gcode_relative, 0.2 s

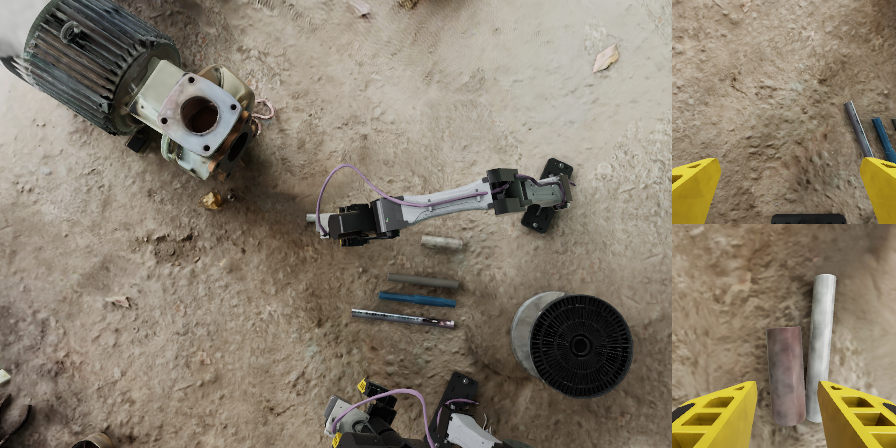R 451 6 72, 34 18 -92, 49 -87 1, 41. L 272 352 311, 47 0 -88, -2 -100 -1, 94. Camera 422 111 1404, 4 -8 -100, -90 -43 0

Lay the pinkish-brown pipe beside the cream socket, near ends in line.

T1 G91 G1 X-0.2 Y1.2 Z-12.2 A-0.1 B-0.1 C1.4 S40.3
